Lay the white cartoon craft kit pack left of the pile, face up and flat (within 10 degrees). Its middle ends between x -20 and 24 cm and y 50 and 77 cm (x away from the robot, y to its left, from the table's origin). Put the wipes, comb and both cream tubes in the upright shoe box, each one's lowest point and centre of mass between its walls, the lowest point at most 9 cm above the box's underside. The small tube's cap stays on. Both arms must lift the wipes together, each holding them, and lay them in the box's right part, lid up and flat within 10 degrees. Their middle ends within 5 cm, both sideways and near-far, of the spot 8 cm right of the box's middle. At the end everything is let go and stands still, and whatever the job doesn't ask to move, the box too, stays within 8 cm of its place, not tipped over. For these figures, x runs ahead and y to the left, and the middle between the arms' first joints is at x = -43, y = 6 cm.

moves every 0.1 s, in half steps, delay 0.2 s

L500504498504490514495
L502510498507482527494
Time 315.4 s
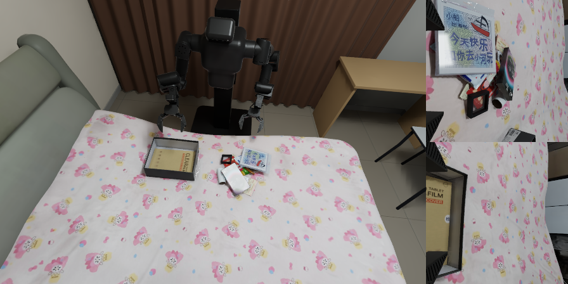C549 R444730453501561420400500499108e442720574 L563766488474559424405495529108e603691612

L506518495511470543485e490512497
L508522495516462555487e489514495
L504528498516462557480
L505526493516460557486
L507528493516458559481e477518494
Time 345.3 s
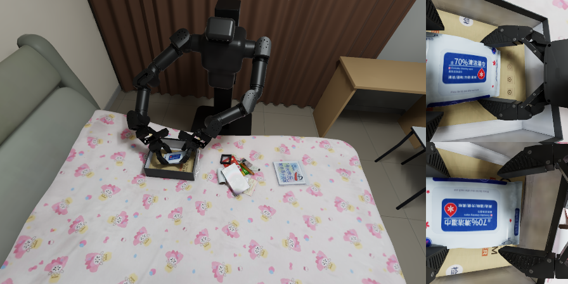C549 R436783449549586487499485401092e411684529 L450779449443581488500515599108e556696497

L510484501
L516462502
R500504500507498509490 L526428503
R498508502512498519490 L535408506
R490506499515498523490 L535394508
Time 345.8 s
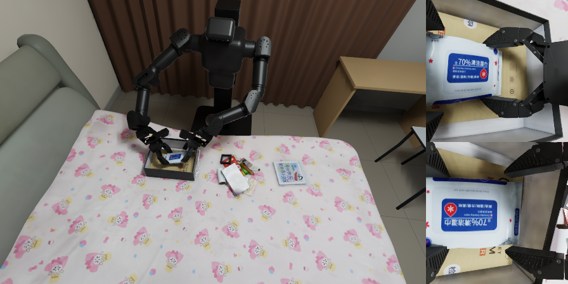C549 R436784449545589490500489401092e411683528 L456771450445583488500515599108e564694494

R476508501517500522490 L537394510
R459504494512506515490 L529414507
R449500493505508506490 L521436504
R439500495500510504490 L508468503
R441500494500510502490 L502488498
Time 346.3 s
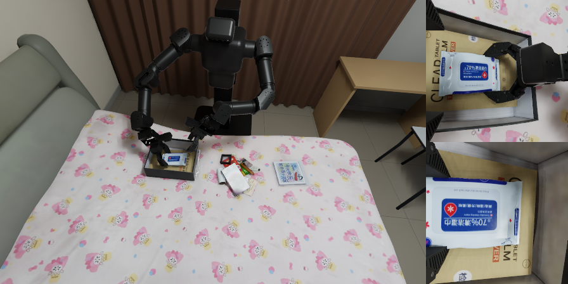C549 R429785449534594498499498400092e413681525 L464752452444582488500515599108e575690489

R449500495500508502490
R451502495500508502490
R474502497502504502516
R492502499502504502516
R502500500500500500513e496500502
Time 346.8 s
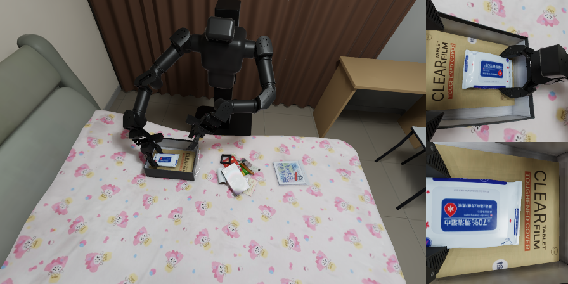C549 R418786448533594497492499400097e417682522 L464750452444582487500516599108e576689489

R496500500498500500507
R492502503
R494502505
R496502502
Re506502497
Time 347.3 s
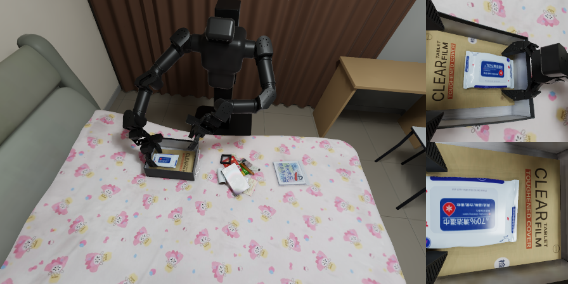C549 R418785447533594496492499400107e417682522 L464750452444582487500516599108e576689489

hold
hold
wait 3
R494476501 L528502499502482500494
R488454501 L554504496502466502494
R482414498 L584506497502448504484
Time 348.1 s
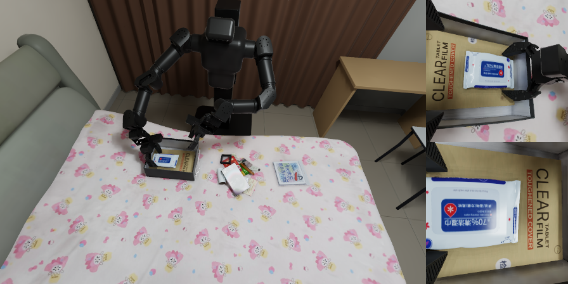C549 R418785448533594496492499400107e413680525 L466750451445582484495516599108e578693492

R484390500 L602506497504432504486
R477372509498508496500 L611508500507428505478
R470364519497518494500 L611508500507428507484
R454374541495536492500 L613512500507426507478
R446384556493550489500 L622512491505422506485
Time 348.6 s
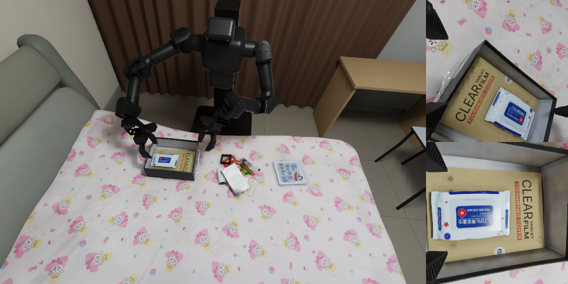C549 R411758451534594494484500401107e398666539 L492752449461582457441514580083e582712512

R439398569495554487500 L632518492507416505480e471554618
R441402567495554487500 L636524497509416505486e464544617
R453424553497540490500 L627530498509422505485
R466444538497528494500 L616530497505424506490
R486470516498514496500 L612536498504424504490
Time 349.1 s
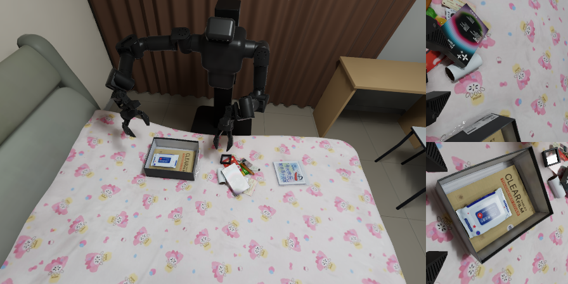C549 R397733466537589474442500419107e386652565 L524755446494582443403509523057e577724536

R494488503 L611540500506426503494e499506544
L606546498507428505500e509502525
L610554496506428503500
L608558496506426501500
L602560497506426501500e500498482
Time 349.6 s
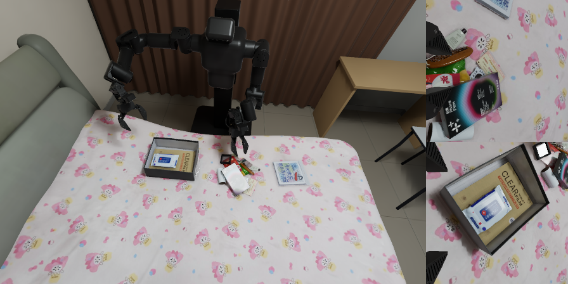C549 R395730469536588471437501423107e385649572 L557766443531584456414506449048e574726546

L584566491504432502500e492496467
L567572487504438502500
L539564492506454501500
L517550494506468501500
L504526498504484500500
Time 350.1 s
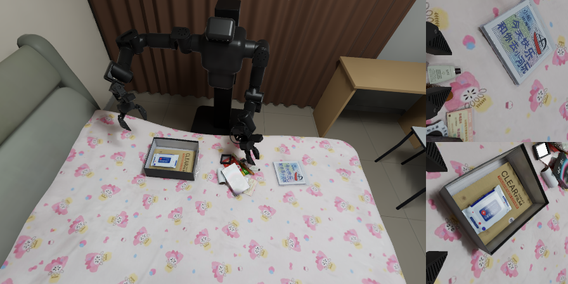C549 R395730468537588471437500423107e385649572 L574780441546586478450505414048e572725542

L498510502
L496502502
L496502502
L496502502
L498502504
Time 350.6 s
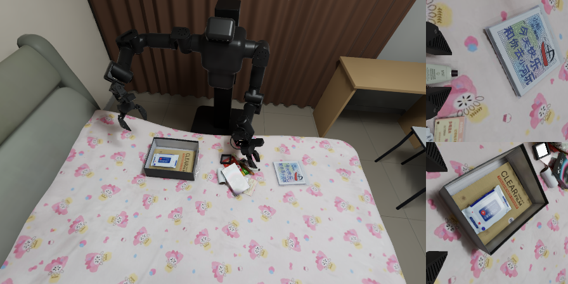C549 R395730468537588471437500423107e385649571 L575783440547586482455505411048e571724537

hold
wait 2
L502516500500496500500
L504530500500492500500
L504536498502494500500
L506534495502496500500e518496478
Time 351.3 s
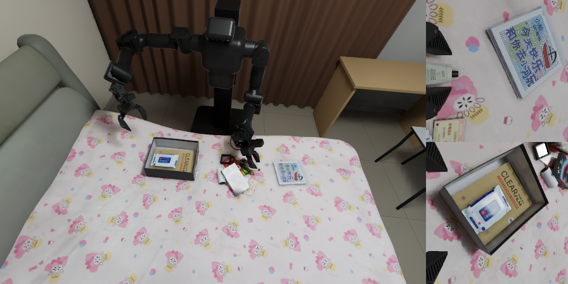C549 R395730468537588471437500423107e385649571 L576787440548586483458506409048e571724536

L506526495e526496481
L508516495
L502512498
L504510498
L504506498498500500468e523498489
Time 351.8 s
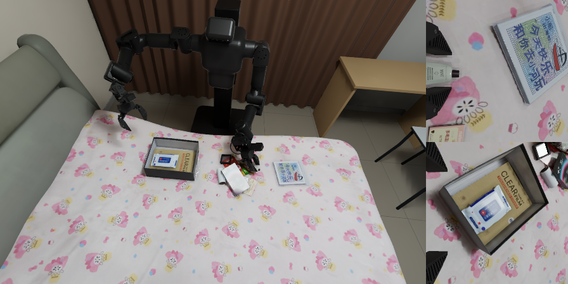C549 R395730468537588471437500423107e385649571 L576793440548586485460507409048e574723533

L504504498498500500468e529498489
L504500500500502498477
L500502502502500500487
L500502502502500500487
L502502502500500500487
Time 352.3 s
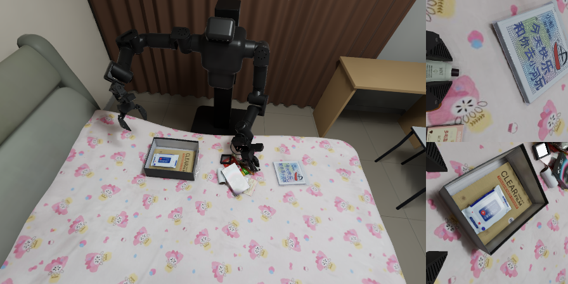C549 R395730468537588471437500423107e385649571 L577794439548586484460506408031e577723532

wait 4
L510482497
L517462494
L513442491
L505434491
L498466500498496504490
